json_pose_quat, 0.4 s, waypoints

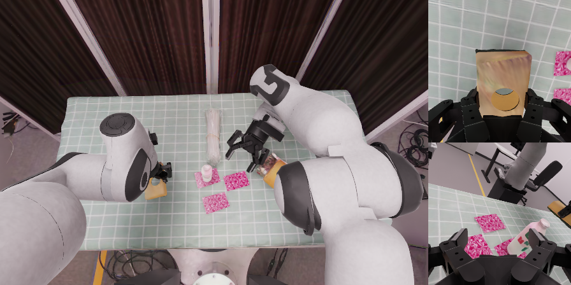R 458 -52 96, -81 48 -35, 28 83 49, 85. L 373 214 126, -10 -2 -100, 28 -96 -1, 53. Camera 186 12 886, 40 3 -92, 7 -100 0
{"right": {"position": [0.458, -0.052, 0.096], "rotation": [0.489, 0.007, -0.821, -0.294], "gripper": 0.085}, "left": {"position": [0.373, 0.214, 0.126], "rotation": [0.003, 0.988, 0.143, -0.050], "gripper": 0.053}}

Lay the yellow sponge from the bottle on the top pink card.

{"right": {"position": [0.459, -0.091, 0.113], "rotation": [0.423, 0.335, -0.804, -0.249]}, "left": {"position": [0.373, 0.215, 0.126], "gripper": 0.014}}
